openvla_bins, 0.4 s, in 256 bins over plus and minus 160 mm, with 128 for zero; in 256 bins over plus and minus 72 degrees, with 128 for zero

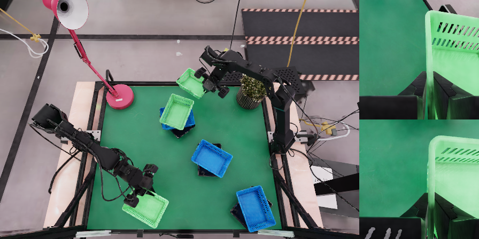R 130 -143 1077, -33 47 82, -77 -64 6, 2. L -111 305 887, 57 68 46, -44 73 -52, 4. Camera 1048, 0 -39 -92

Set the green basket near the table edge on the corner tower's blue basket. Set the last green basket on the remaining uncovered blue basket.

128 128 127 128 128 128 0 128 128 128 128 128 128 0
